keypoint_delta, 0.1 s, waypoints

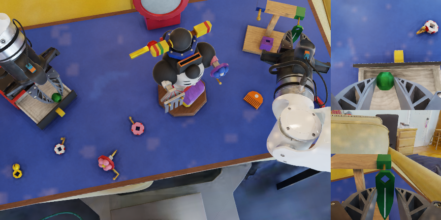R 305 725 445, 23 28 93, 97 -1 -24, 21. L -268 785 322, 33 91 -27, -67 2 -74, 22. Camera 1036, 0 94 34, 100 0 0

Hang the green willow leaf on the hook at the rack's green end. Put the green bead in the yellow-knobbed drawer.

R499499503521499496480500506 L500507501514499516485500484
